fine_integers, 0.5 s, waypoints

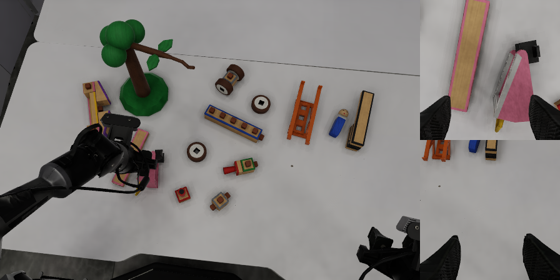R 198 -323 261, 60 -4 -80, -9 -100 -1, 49. L 305 192 111, 22 1 -98, 0 -100 -1, 64. Camera 108 -23 870, 34 5 -94, 15 -99 0
19805,-32336,26144,29607,-1354,9848,4918,30543,19221,11053,-31161,28,-3476,6437

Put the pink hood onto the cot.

19799,-32332,26131,29610,-1360,9867,4940,30877,16141,9515,-31296,1216,-3584,6530
